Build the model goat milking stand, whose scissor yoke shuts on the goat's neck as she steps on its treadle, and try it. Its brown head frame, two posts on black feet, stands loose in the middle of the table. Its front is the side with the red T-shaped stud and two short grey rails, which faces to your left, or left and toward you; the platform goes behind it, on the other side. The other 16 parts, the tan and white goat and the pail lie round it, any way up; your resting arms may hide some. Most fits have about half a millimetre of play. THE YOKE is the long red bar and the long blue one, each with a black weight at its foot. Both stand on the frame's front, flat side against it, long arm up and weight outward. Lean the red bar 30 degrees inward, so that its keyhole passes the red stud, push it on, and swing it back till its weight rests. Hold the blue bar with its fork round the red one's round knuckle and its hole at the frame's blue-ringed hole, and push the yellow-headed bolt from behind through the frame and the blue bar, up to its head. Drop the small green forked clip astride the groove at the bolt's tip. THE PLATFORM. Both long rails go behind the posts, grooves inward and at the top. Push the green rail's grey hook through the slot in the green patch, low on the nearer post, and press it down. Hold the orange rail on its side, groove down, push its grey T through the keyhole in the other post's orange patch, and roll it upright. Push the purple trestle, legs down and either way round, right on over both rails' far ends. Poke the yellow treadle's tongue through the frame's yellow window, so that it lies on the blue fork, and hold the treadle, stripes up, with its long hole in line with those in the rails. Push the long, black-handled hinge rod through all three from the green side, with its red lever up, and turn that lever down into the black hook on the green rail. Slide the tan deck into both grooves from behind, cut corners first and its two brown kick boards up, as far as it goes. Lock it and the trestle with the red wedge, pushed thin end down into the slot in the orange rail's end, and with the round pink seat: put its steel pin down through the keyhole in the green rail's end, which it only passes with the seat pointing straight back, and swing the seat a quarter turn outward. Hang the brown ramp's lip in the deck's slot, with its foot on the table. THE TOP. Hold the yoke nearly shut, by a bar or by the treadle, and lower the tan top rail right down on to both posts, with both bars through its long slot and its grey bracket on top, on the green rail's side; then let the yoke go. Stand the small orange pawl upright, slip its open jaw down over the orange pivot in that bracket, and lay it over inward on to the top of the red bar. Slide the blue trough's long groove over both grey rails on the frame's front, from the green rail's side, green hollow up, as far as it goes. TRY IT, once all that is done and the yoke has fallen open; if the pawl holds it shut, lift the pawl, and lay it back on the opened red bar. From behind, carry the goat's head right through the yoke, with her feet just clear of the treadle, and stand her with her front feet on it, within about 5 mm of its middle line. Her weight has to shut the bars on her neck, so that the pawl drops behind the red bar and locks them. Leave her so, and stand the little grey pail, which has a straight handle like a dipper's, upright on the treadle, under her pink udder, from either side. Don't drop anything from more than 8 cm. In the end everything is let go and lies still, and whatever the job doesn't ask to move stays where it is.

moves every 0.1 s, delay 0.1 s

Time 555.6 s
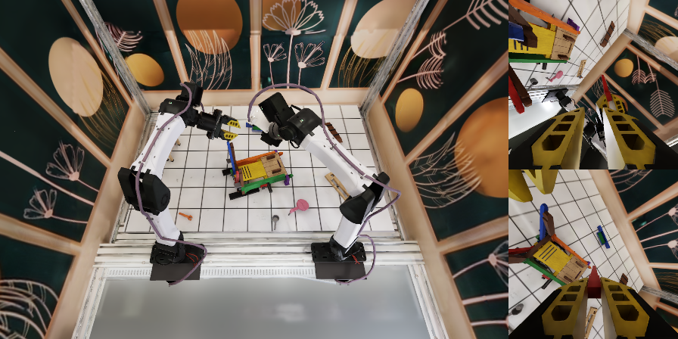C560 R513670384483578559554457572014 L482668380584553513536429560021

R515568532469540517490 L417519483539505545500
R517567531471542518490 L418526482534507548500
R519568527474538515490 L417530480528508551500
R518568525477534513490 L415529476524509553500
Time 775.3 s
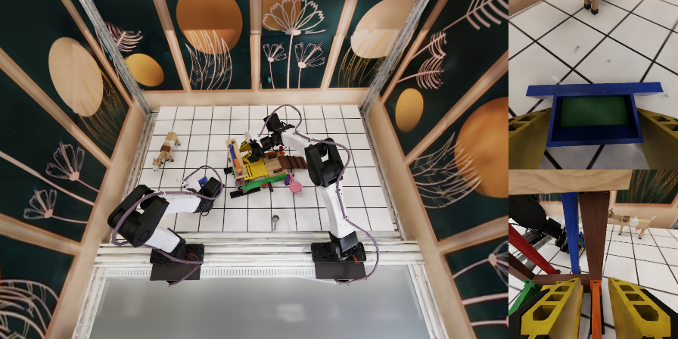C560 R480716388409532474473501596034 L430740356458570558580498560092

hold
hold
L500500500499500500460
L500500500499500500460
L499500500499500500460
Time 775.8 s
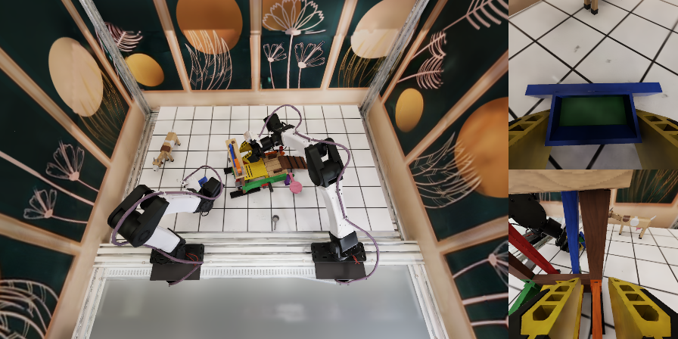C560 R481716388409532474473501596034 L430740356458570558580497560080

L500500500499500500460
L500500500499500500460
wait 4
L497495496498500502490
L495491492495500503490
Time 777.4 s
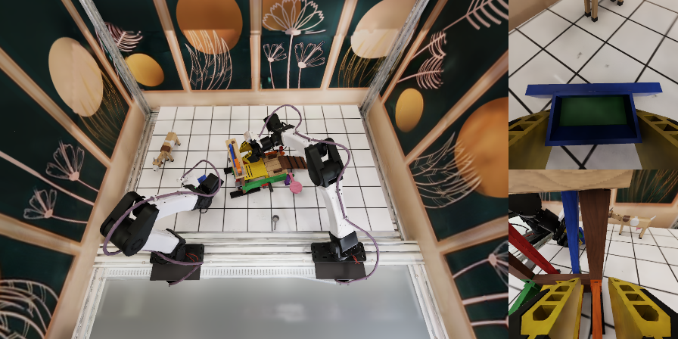C560 R481716388409532474473501596034 L430735355459572556580500559080

L500491504504499500490
L501492505504499500490
L500494504503499500490
L500495503
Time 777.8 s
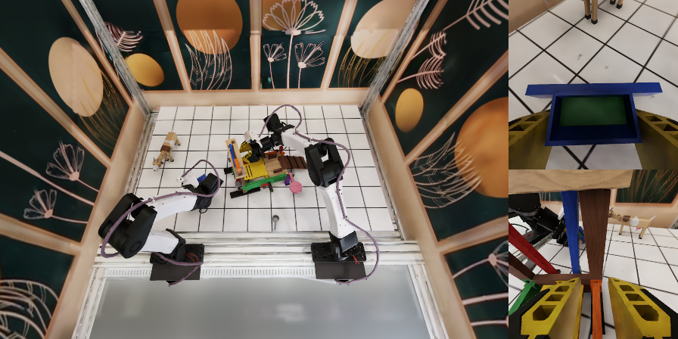C560 R481716388409532474473501596034 L430733356459571557580498560080

L499497502
L500498501
hold
hold
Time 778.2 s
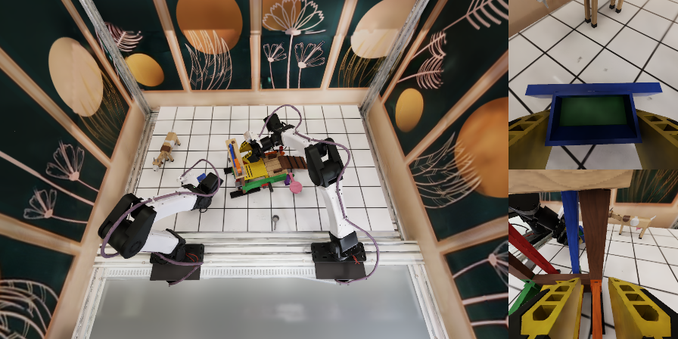C560 R481716388409532474473501596034 L430732356459570558580498560080

hold
hold
R494502501502501500500 L499491494494503503490
R488504503503501501500 L498481488487505505490
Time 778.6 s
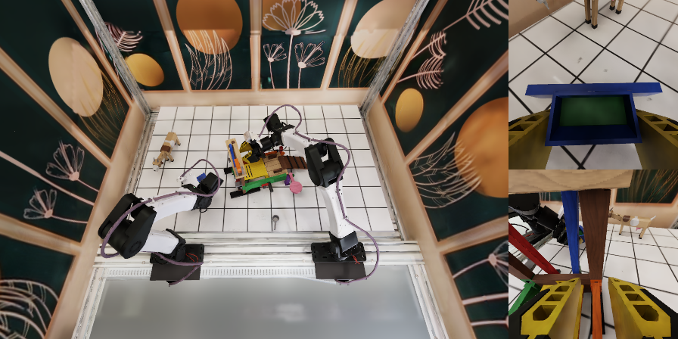C560 R481716388409532474473501596034 L430732356458570558580498560080

R486504501 L510462486482516503490
R484502500503500501500 L521451483478526501490
R485503498 L534455479477537498490
R486503498 L543465475478545496490
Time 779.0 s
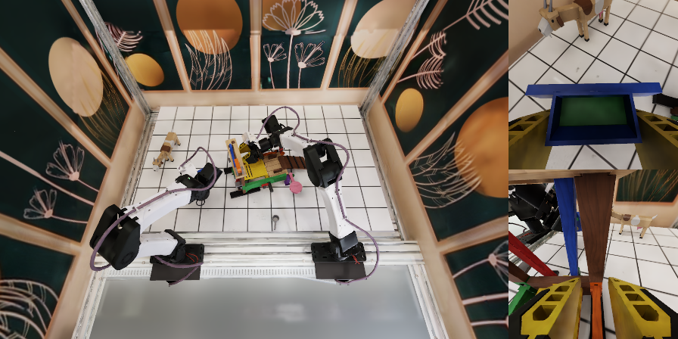C560 R478717387409533475474501596034 L434716357465574558586501550080

R490504499 L547481470479550496490
R493504500500500500500 L550489468482553496490
R494501502501500501466 L551493467487554496490
R494500502501500501466 L553492466491555495490
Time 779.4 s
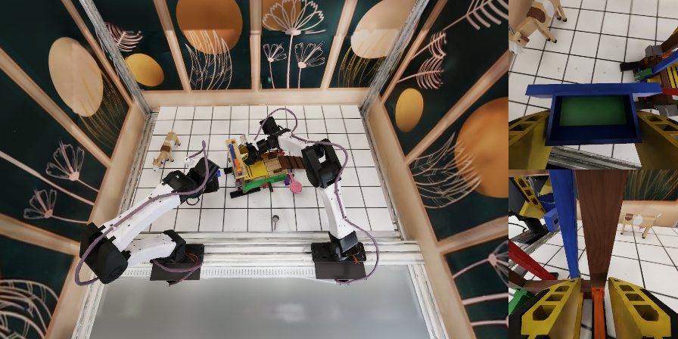C560 R477718386409533474473501596034 L445706352489582556599502516080

R495500500499500501481 L553492463495555494490
R496500500499500501481 L552492461498555493490
R496500500499500501481 L551494458501556492490
R496500500 L549498456503556492490
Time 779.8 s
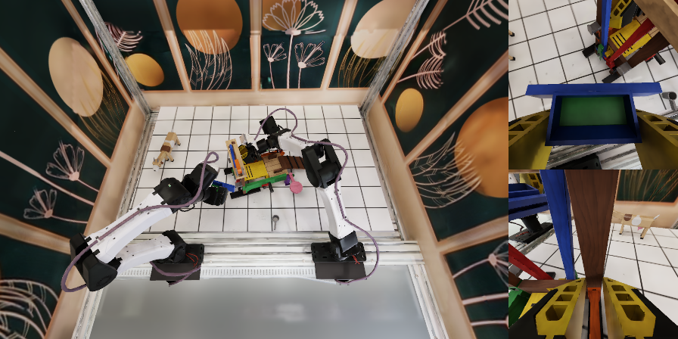C560 R476718387409533475474500597020 L460702342522584550592498462080

R496500500 L549503454505556490490
R496500499 L551504455508556488490
R497500499 L554507461511556484490
R498500498 L557508466514557481490
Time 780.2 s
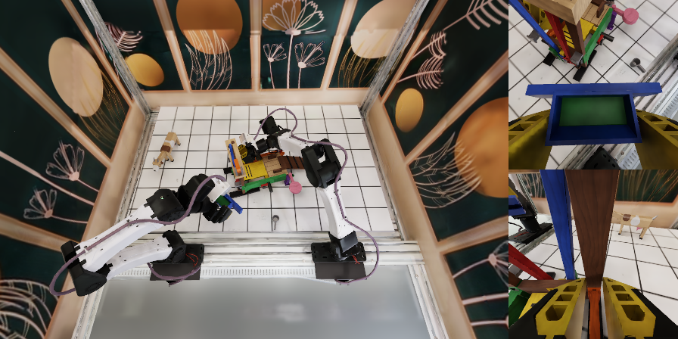C560 R476718388409533476475499597020 L470703329547581536564497423080

R499500497 L551521485514548483490
R499500497 L544530502514540484490
R499500497 L527533510507524489490
R499500497 L513533513500512494490
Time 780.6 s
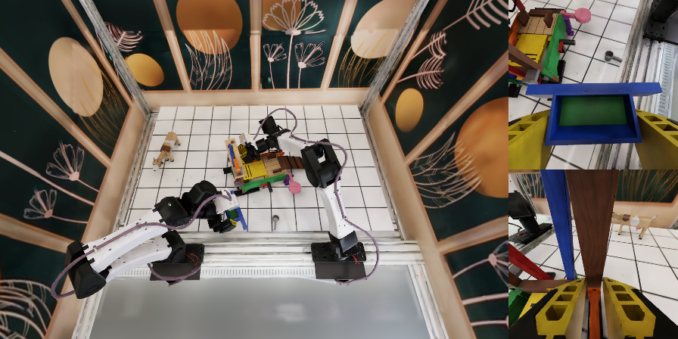C560 R476718388409533476475500597020 L478714325562575521532500405080

R499500497 L512515505500509493490
R500500497 L515502500501509491490
R500500497 L517496496501510490490
R500500497 L515497495500509491490
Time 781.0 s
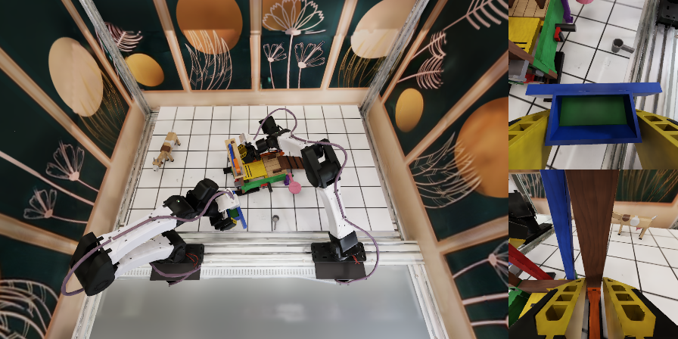C560 R476718388409533476475499597020 L478721328561577519530500405080

R500500498 L514499494500509492490
R500500498 L513500494500508492490
R500500498 L512499494499507493490
R500500498 L510497496499506494490
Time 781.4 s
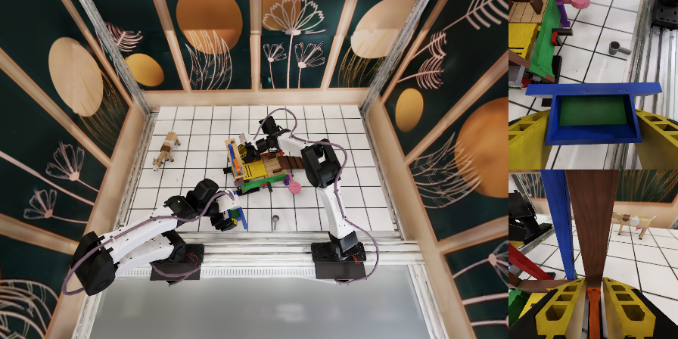C560 R476718388408533476475499597020 L479722328564575517527499404080

R500500498 L508495497500504495490
R500500498 L505496498500502497490
R500500498 L502498498
R500500498
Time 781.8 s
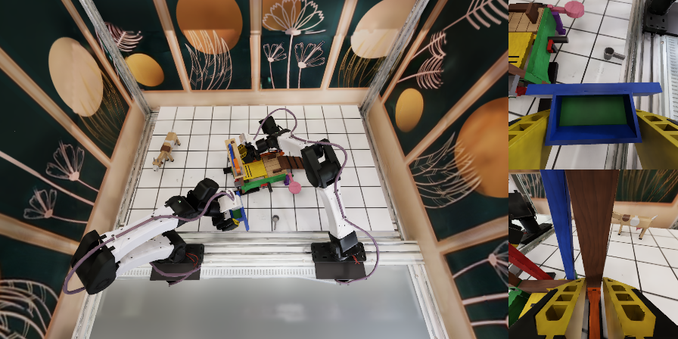C560 R476718388408533476475499597020 L481721327567572515523498403080

R500500498
R500500498
R500500498
R500500498 L498500504501501499490
R500500498 L497499508502503498490
R500500498 L496499512502503498490
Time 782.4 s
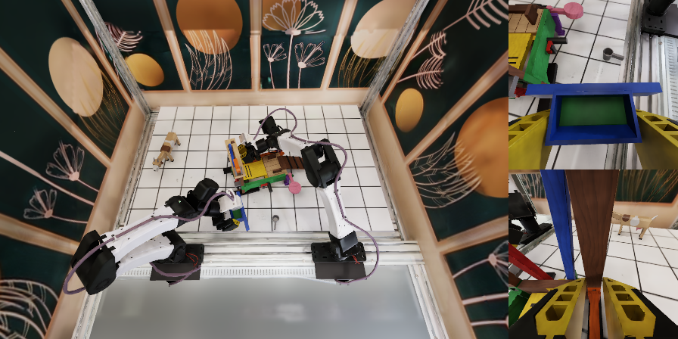C560 R476718388408533476475499597020 L481720327568572514523497403080

L495500514502502498490
L497501511
L498499509501501499490
L500499506
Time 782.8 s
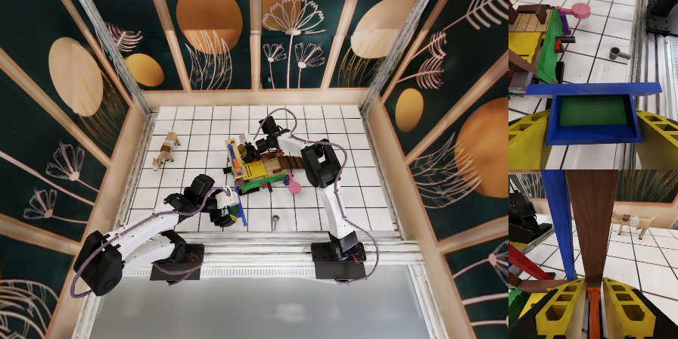C560 R476718388408533476475499597020 L479721331569571515523498403080

L500499505
L501498504
L502498504
L502498503
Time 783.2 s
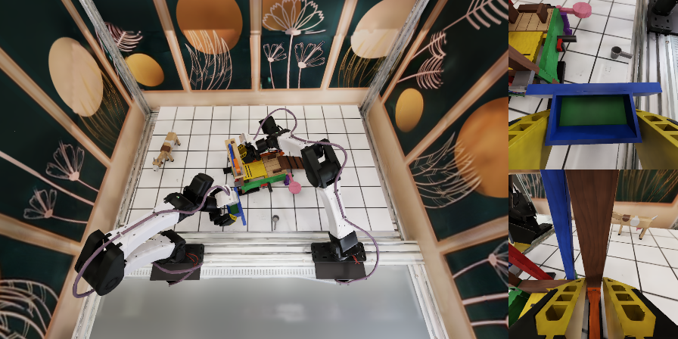C560 R476718388408532476475499597020 L479721332569571515523498403080

L502497503
L502497503
L501497503
L501496503
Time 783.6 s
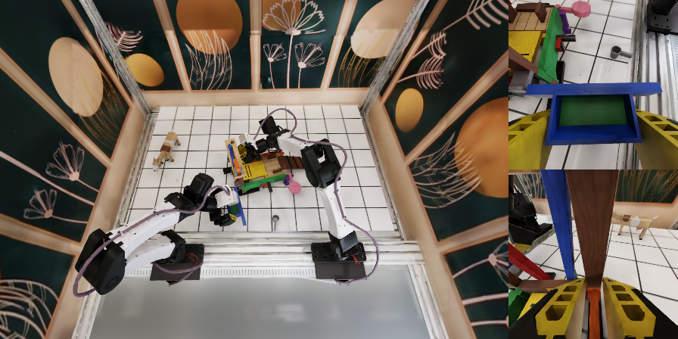C560 R476718388408532476474499597020 L479722332569571514522498403080

L502495503
L502495503
L502496502
L501497501
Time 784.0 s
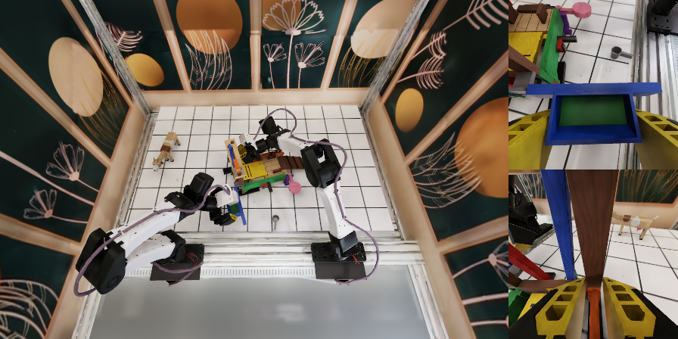C560 R475718387408532476474499597020 L479721332569571514522498403080

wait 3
L500500500499498501490
L500500501499497501490
hold
L499501501
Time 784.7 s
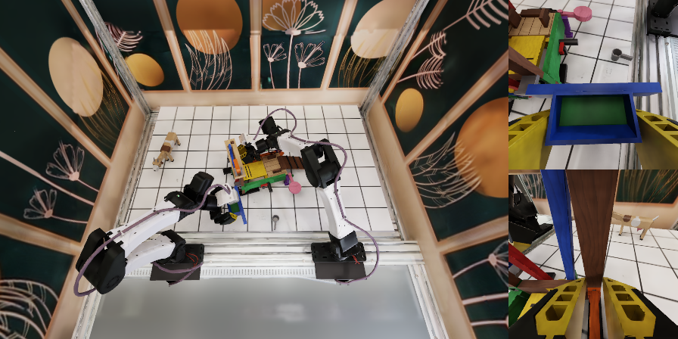C560 R475718387408532476474499597020 L479720333570570515522498403080

L498502500
L499502500
L499502501
L499501500
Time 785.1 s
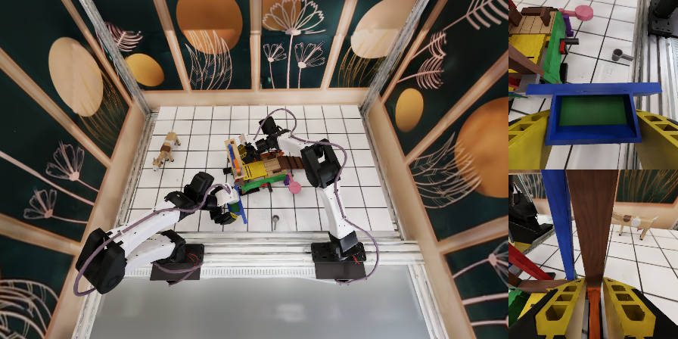C560 R475718387408532476474499597020 L479721333569570515524498403080

hold
hold
hold
hold
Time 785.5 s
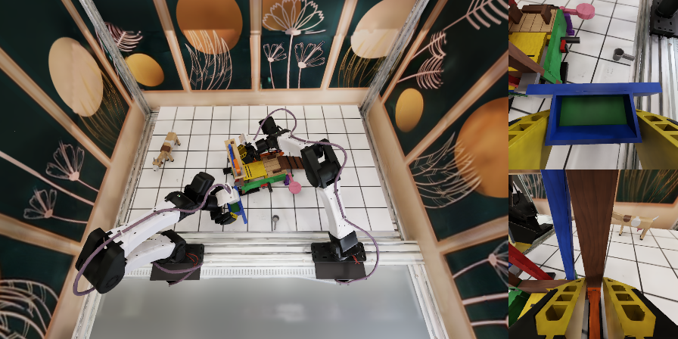C560 R475718387408532476474499597020 L479721333569571516525498403080

L499500499500502500490
L500500498501503500490
L500500499
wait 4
L500500498
L500500498
L500500498
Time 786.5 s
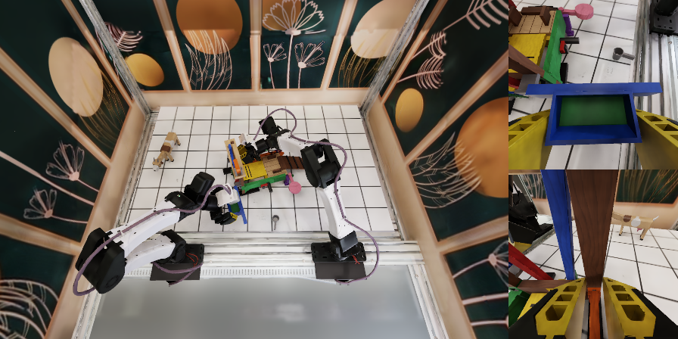C560 R475718387408532476474499597020 L479721333569571516524499403080

hold
hold
hold
hold
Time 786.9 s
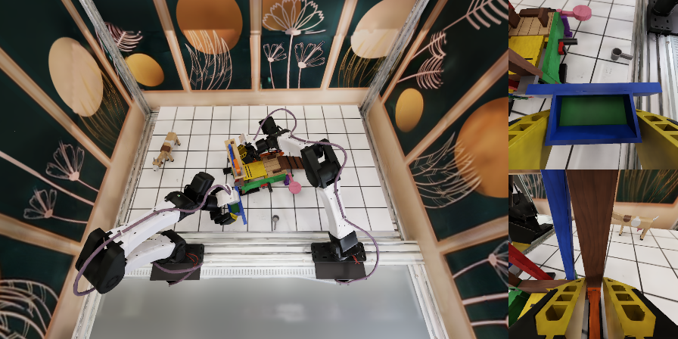C560 R475718387408532476474499597020 L479721333569571515522499402080

L499501500499498500490
L499501502499497500490
L499501501499497500490
hold
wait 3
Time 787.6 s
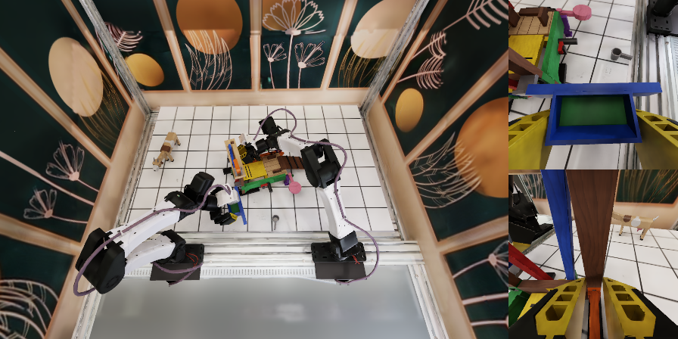C560 R475718387408532476474499597020 L479721333569571515522498403080

hold
hold
hold
hold
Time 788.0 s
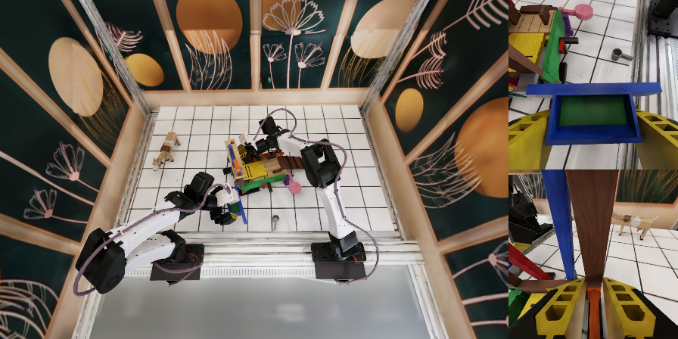C560 R475718387408532476474499597020 L479721333569571515524497403080

hold
hold
hold
hold
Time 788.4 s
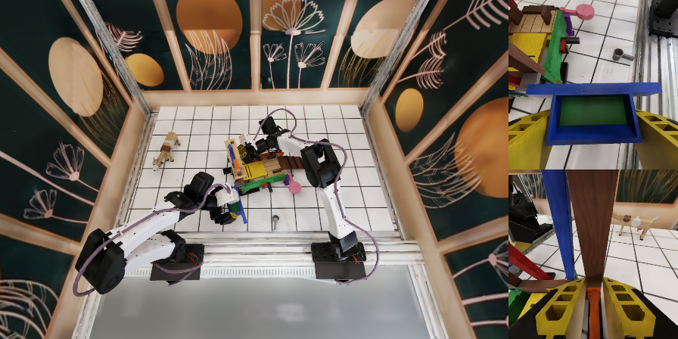C560 R475718387408532476474499597020 L479721333569571516525498403080

L501502499500501500490
L501502498500502500490
L501502499
L501502499
L501502499
L501502499
L501502499
L501502499
L501502499
L501502499
L501502499
L501501498
L500501498
hold
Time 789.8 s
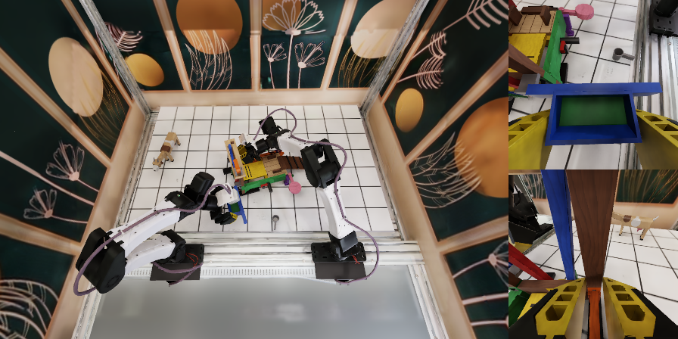C560 R475718387408532476474499597020 L479721333569571516524498403080

hold
hold
hold
L499500502
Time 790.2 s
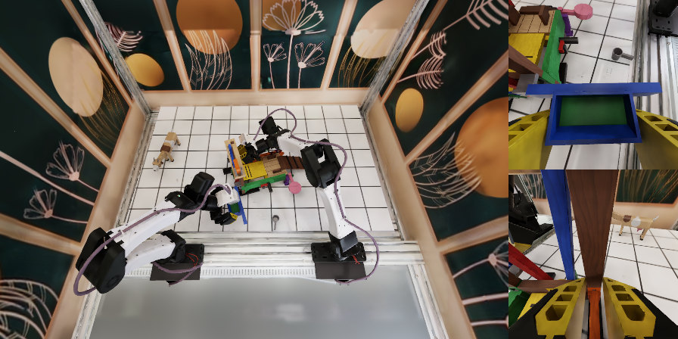C560 R475718387408532475474499597020 L479721333569571515523498403080

L499499504500501500490
L498499508
L496498511499499500490
L498495510
L499493509
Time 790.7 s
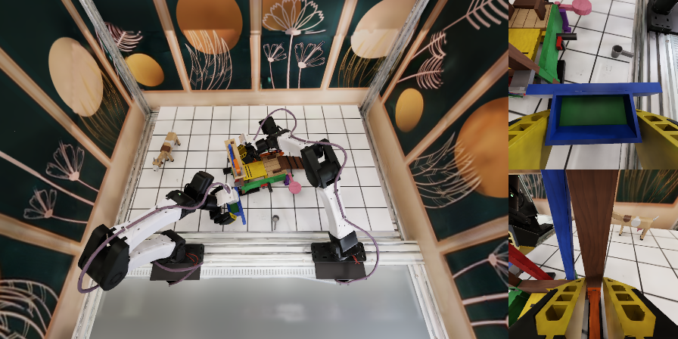C560 R475718387408532476474499597020 L479723333569571512522496402080

L499492510502498501490
L500492510502497501490
L500492510502497501490
L500491510503497500490
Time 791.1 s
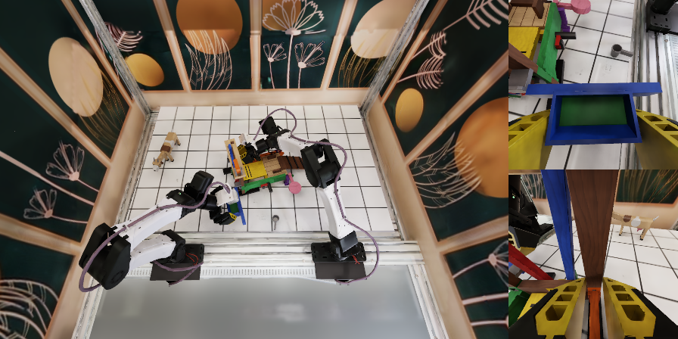C560 R475718387408532475474499597020 L479723333569571511521495402080

L500491509503497500490
L500492509503497500490
L500493509503497500490
L500494509504498500490
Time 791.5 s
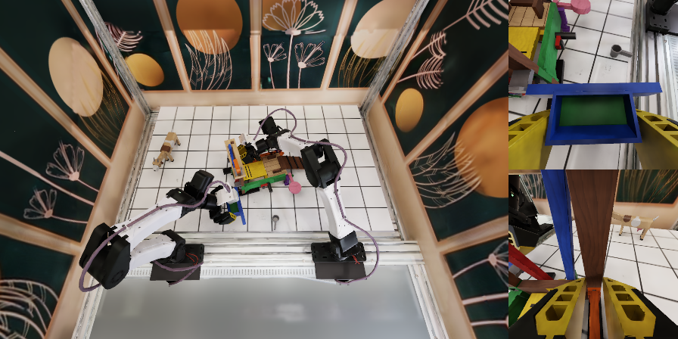C560 R475718387408532475474499597020 L479722333569572510521494402080

L500495509504498499490
L500495508504498499490
L500496508503498499490
L500496508503498499490
L500496508503498499490
L500496508503498499490
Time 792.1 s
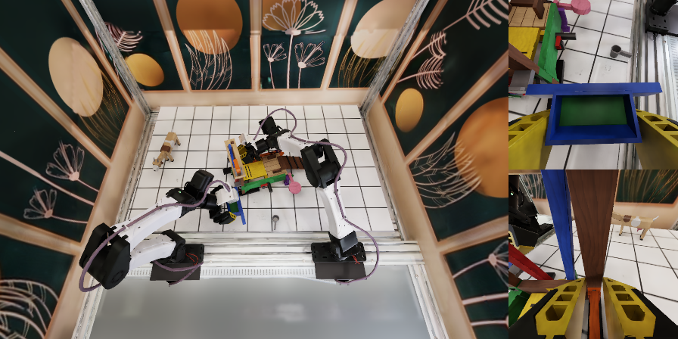C560 R475718387408532476474499597020 L479722333569572510521494402080

L501496507503498500490
L501496507504498500490
L501496507503499500490
L501496507503499500490
L501496507503499500490
L501496507503499500490
L501496507503499500490
L501496507503499500490
L501496507503499500490
L501496507503499500490
L501498504
L501499500501499500490
L500500500500498501490
L500501500
L501499500503496501490
L502496499506495501490
L502496498506496501490
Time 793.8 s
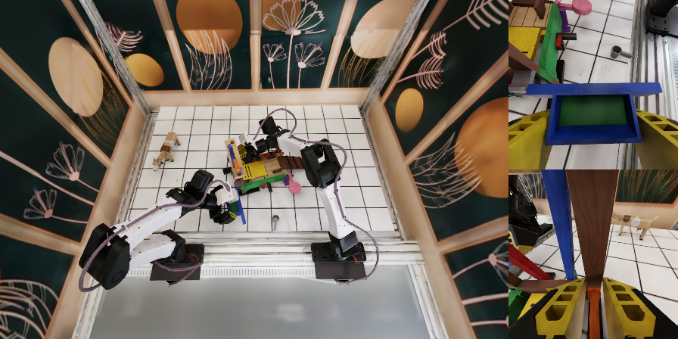C560 R475718387408532476474499597020 L479721333569572512522494403080

L502500496504499500490
L501504496
L500506495
L500506495
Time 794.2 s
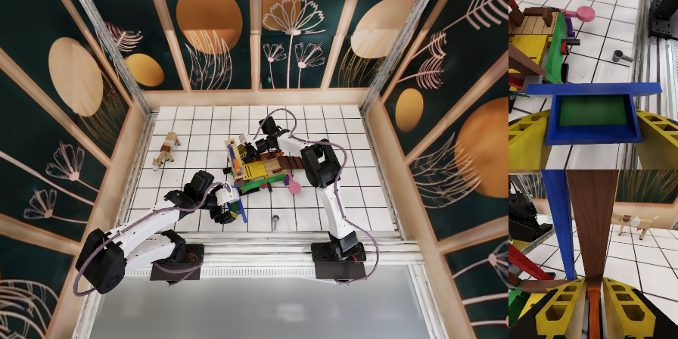C560 R475718388408532476474499597020 L479719333569571516525497403080

L500506496
L500506495
L500506495
L500507496
L500507496
L500506496
L499506495
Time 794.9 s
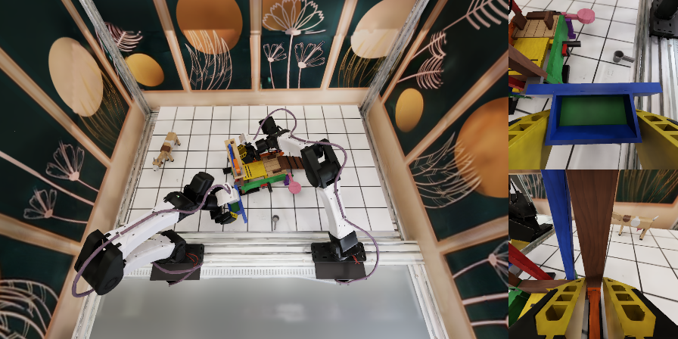C560 R475718388408532476474499597020 L480719333569570518525500403080

L499505495497501501490
L498505495497501501490
L498505495497501502490
L498505496497501501490
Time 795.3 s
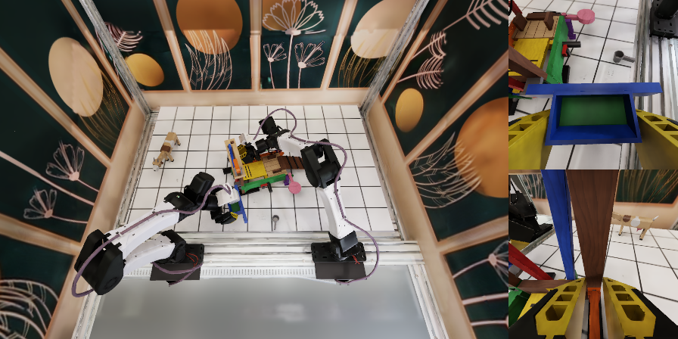C560 R475718387408532476474499597020 L480720334569570518525500403080

L498505496497501501490
L498505496497501501490
L498505496497501501490
L498504496497500501490
L499504496497500501490
L498504496497500501490
L498504496
L499504496
L498504496
L498504497
L499503497
L499502497
L499502497
L499501497
L499501497
L500501497
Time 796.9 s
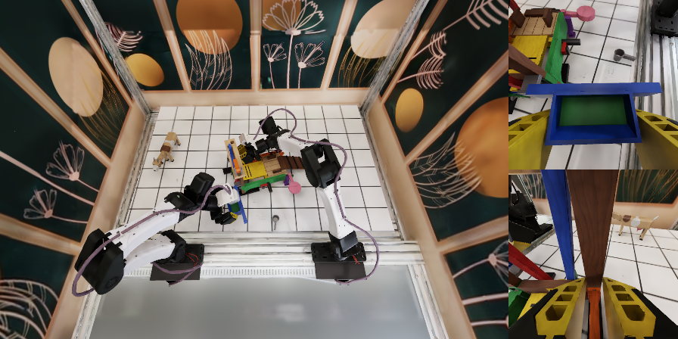C560 R475718387408532476474499597020 L479720333569571517525500403080

L500500498
L500500498
L501500498
L501499498
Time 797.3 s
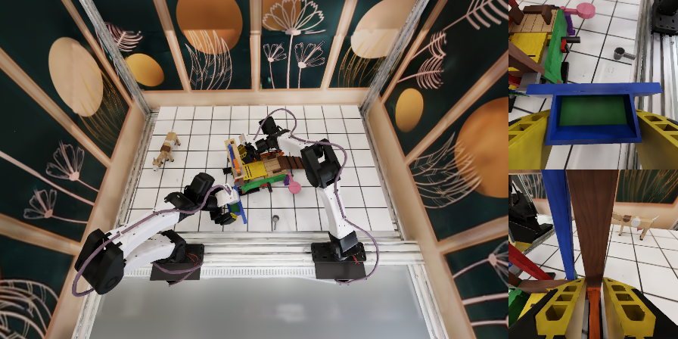C560 R475718387408532476474499597020 L479721333568571517525499403080

L501499499
L501499499
L501499499
L501499499
L501499499
L502499498
L502499497
L503498497499499499490
L503497499498497499490
L504496500498497498490
L504495501498496499490
